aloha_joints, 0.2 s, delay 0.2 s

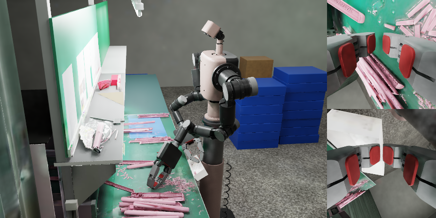R joints -97 106 -143 85 30 -72 -32, 108 88 15, -33 69 -65, -87 4 48, 9. L joints -80 -111 146 -66 66 90 -12, 439 344 20, 56 48 -68, -58 -36 -73, 22. Camera 533 1834 1027, -10 -93 -34, -99 11 0
[-1.390, -1.932, 2.542, -1.156, 1.160, 1.571, -0.203, 0.21, -1.698, 1.844, -2.491, 1.477, 0.532, -1.256, -0.565, 0.09]

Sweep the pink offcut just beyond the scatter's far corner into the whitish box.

[-1.396, -1.934, 2.540, -1.120, 1.163, 1.557, -0.233, 0.21, -1.698, 1.844, -2.491, 1.477, 0.532, -1.256, -0.565, 0.08]
